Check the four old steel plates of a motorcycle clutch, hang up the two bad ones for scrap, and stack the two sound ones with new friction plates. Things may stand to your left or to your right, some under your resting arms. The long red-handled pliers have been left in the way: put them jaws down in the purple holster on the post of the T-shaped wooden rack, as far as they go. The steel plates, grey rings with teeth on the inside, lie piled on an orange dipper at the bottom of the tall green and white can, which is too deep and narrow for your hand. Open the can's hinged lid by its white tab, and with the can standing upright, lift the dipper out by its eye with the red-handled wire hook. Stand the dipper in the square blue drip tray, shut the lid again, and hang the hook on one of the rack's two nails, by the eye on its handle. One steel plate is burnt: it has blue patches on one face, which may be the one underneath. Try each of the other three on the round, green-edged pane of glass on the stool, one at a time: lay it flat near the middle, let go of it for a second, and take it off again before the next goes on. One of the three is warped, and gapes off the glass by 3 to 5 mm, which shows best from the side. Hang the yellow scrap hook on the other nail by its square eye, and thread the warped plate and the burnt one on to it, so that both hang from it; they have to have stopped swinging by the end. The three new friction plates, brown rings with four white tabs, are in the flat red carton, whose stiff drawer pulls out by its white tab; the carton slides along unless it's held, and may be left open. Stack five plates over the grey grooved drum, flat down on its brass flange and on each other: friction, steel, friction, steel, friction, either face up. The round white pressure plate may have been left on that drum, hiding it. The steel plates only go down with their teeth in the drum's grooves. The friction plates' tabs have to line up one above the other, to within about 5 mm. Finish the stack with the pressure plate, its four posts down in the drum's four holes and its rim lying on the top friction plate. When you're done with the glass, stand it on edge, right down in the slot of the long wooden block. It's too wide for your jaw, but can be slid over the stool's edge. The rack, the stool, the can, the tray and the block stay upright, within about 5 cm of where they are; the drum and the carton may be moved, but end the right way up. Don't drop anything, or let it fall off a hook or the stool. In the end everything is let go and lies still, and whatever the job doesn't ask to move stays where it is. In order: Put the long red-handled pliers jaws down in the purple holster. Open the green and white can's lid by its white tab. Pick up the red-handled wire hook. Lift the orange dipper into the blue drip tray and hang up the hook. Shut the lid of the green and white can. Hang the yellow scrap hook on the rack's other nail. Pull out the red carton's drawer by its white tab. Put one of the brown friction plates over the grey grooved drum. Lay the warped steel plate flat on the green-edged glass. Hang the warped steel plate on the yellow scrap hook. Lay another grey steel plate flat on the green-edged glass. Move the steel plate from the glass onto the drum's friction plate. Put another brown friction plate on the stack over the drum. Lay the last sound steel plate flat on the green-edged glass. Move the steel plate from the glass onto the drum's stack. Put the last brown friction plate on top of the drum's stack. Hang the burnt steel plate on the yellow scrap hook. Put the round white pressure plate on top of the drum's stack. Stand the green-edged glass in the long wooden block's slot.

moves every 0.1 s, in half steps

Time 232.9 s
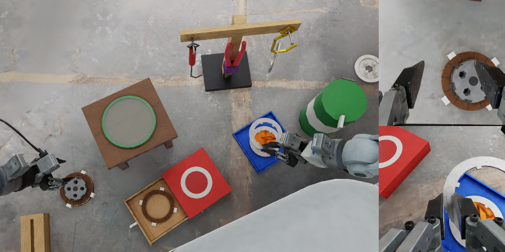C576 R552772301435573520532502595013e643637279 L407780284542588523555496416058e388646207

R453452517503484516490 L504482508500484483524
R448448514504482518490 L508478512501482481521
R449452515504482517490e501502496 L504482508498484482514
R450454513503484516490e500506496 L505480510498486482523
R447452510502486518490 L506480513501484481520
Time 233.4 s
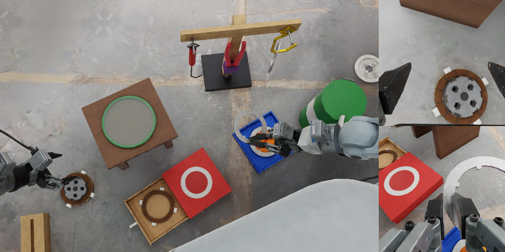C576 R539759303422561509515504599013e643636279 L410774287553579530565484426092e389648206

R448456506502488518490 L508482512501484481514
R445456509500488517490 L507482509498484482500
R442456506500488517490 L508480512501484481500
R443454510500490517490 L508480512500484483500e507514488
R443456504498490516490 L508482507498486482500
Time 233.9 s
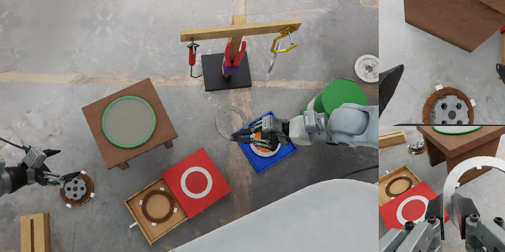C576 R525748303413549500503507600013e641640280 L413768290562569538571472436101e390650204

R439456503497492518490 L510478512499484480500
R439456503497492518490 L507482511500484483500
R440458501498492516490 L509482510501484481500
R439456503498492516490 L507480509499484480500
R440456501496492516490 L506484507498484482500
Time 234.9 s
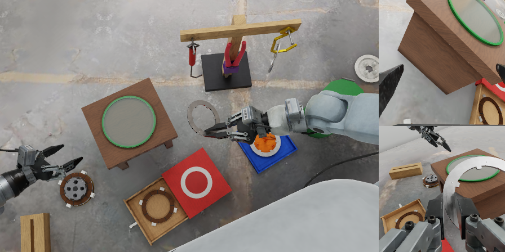C576 R508735303406533490493510599013e637649281 L418757296568546557572445457101e392654199

L512482509500486483500
L507490503500492489500
L506492502499494491500
L506488507500492489500
L509488505500492489500
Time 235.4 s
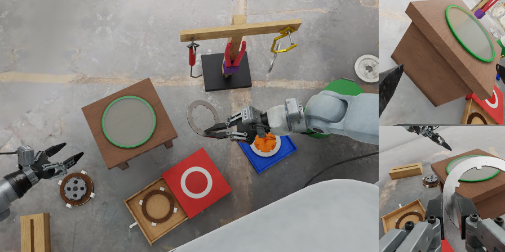C576 R507735303406533490493510599013e637649281 L420753298568539563569438464101e393655197

L509488504500492489500
L507486505500492489500
L505492504499494491500
L504496501
L502498501
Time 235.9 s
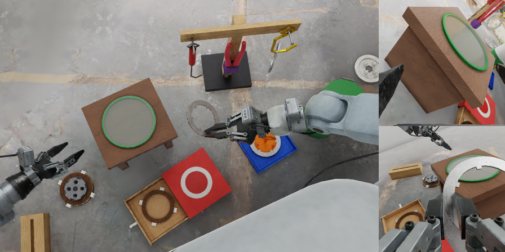C576 R507735303406533490493510599013e637649281 L421751299567534566567433467101e393656196

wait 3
R483504500502500494490
R465508502502498490490
R444502502504498489490
R437506504506498485490
R427506500506496485490
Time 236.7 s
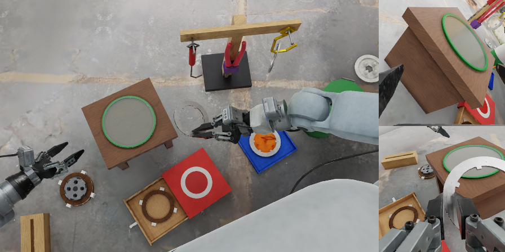C576 R499739304410543490493509599013e634653283 L421751299567534566567433467101e393656196

R423506501506496485490
R425506502506496485490
R425508502506496483490
R424510503506496483490
R425506502506496483490
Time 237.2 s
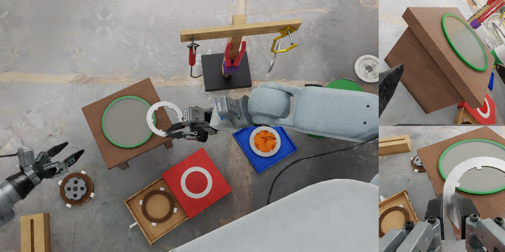C576 R480744304420560490491505600013e621666289 L421751299567534566567433467101e393656196

R428510503506496483490e433550520
R428510505506496483490e426548521
R431510506504498484490
R456504509504498491490
R466506504503498493490
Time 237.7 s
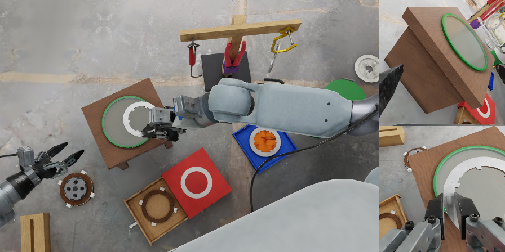C576 R465747305429570491490503599013e605675294 L421751299567534566567433467101e393656196

R471512504504498491490
R465506502503498493490
R474506505503500493490e465496530
R479504505503500493490e471490532
R484504503504498495490
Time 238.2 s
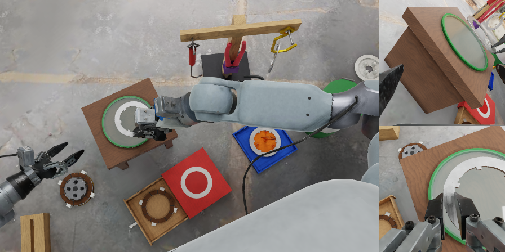C576 R458749305434575492489501599013e597676299 L421751299567534566567433467101e393656196

R485504501501498496490
R487506501
R484502503501498496490
R487504501e479484528
R490500503e486482525
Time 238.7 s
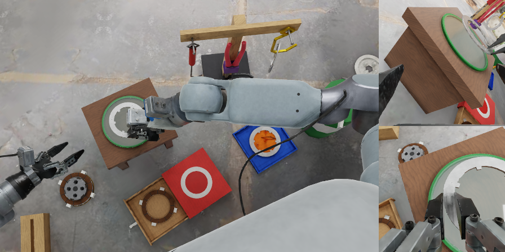C576 R455750305436576491488502599013e592675302 L421751299567534566567433467101e393656196

R500502504
R503502503
hold
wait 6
R500510500
R500518500
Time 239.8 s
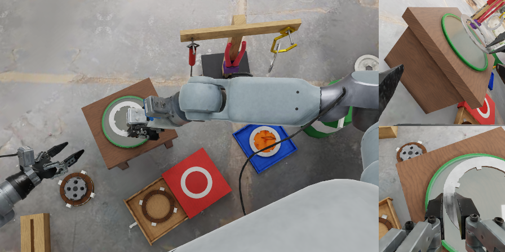C576 R455751306436576492488501599013e591674304 L421751299567534566567433467101e393656196

R500522500
R500520496501500498490e492492510
R500518494e492490514
R501516498
R502516501
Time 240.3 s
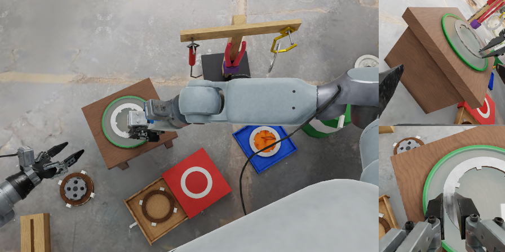C576 R455755306437577492488500599013e590673305 L421751299567534566567433467101e393656196

R500512500
R497506497
R498504495e496492509
R500502496e498492510
hold
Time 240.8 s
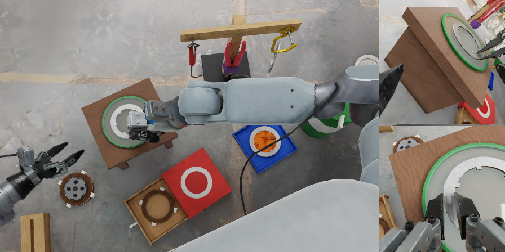C576 R455756306437577492488500599013e590673306 L421751299567534566567433467101e393656196

hold
hold
R500500500500500500515
R500500500500500500515
R500500500500500500513
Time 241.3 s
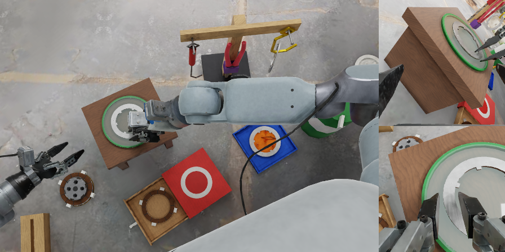C576 R455756306437577492488500599024e590672306 L421751299567534566567433467101e393656196

hold
hold
hold
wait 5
R500486500 L524490509496500518480
R500472500 L548480520492500533480
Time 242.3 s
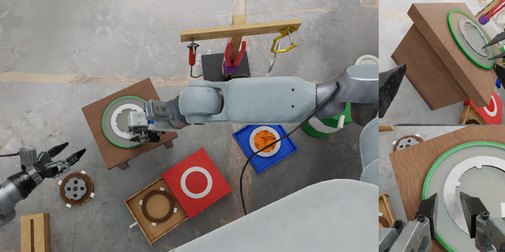C576 R455755306437577492488500599027e591672306 L421752299562543565574439471090e392652194

R503458499 L573456527494502534466
R506454500501502503500 L582456527494504532477
R534468500501506503512e542470507 L573462521495504530465
R559482497500508504512e562464500 L563464520495504526476
R569494492501506503509 L552472515496502522485
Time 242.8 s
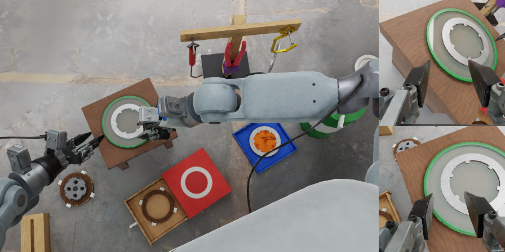C576 R464748307435576496493499600038e600666307 L436745305547564561588461474043e388642188

R567496487499506502500 L548478516497502520495
R568498485499506502500 L546484515495502519500
R572500491501508503500 L547484518495502519500
R546498492501506503500 L536486513498502512500e504516508
R547500490499506502500e540470490 L536490513498502512500e507522511
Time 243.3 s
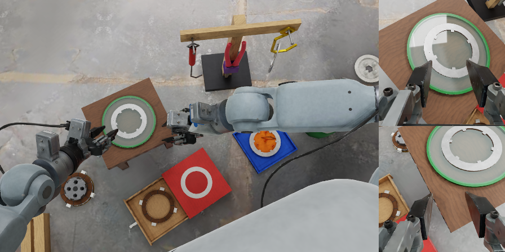C576 R479748306434575501499498600039e615660301 L445743308536573558593474475040e388643191

R558498494500508504500e549462484 L534498513496500518500
R577506493501508503500 L552494515496504518500
R547504488 L534492513498504512500
R548508486498504499500 L531496514496502511500
R557508491499508502500 L534506513494500517500
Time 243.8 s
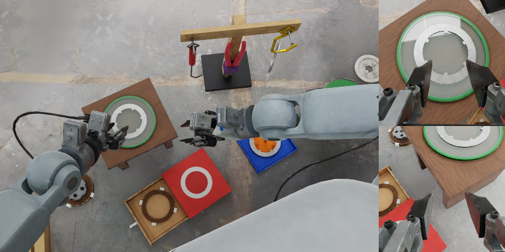C576 R492748306432573505504497600039e624652298 L451743310526580554596485475040e389649197

R576516490500510500500 L553502518494504515500
R547512488 L533502510496502509500e503506544
R545516487498506499500 L527502512498502510500e503502550
R555518491498510499500 L531506514496502518500
R575528488497510497500 L550506515494504517500
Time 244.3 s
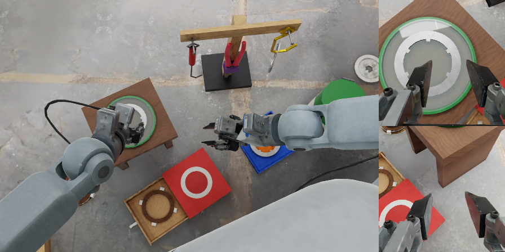C576 R509752305433573511513497599039e633645292 L462745314515586549597498474040e392654210

R547518490498506499500 L534502511496502509500
R546524492498506499500 L511500506e495478537
R557528491498510499500 L495500502e484462532
R576540490498512495500 L488500504
R550528491497508497500 L491500501
